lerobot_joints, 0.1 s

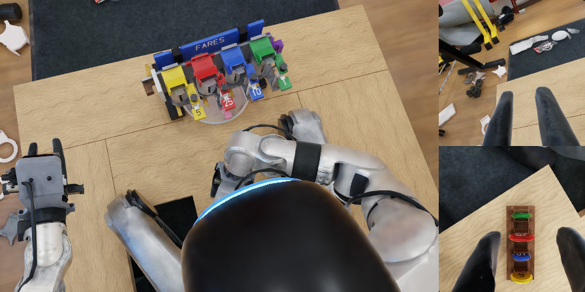R joints -49 -22 51 8 -29 1 76, 165 -4 230, -29 28 -91, 66 75 3, 47. L joints 8 87 5 -21 -57 1 16, 329 244 425, 96 -10 -26, -20 -90 -39, 20. Camera 118 34 942, 21 -9 -97, -38 -92 0
{"right_j1.pos": -48.7, "right_j2.pos": -21.7, "right_j3.pos": 51.1, "right_j4.pos": 8.4, "right_j5.pos": -29.2, "right_j6.pos": 1.0, "right_j7.pos": 76.3, "right_grip.pos": 55, "left_j1.pos": 7.5, "left_j2.pos": 87.0, "left_j3.pos": 4.6, "left_j4.pos": -20.9, "left_j5.pos": -56.7, "left_j6.pos": 1.1, "left_j7.pos": 16.1, "left_grip.pos": 24}

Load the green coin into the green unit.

{"right_j1.pos": -49.9, "right_j2.pos": -21.4, "right_j3.pos": 53.4, "right_j4.pos": 8.4, "right_j5.pos": -29.1, "right_j6.pos": 3.2, "right_j7.pos": 77.3, "right_grip.pos": 55, "left_j1.pos": 7.5, "left_j2.pos": 87.0, "left_j3.pos": 4.6, "left_j4.pos": -20.9, "left_j5.pos": -56.7, "left_j6.pos": 1.1, "left_j7.pos": 16.1, "left_grip.pos": 25}
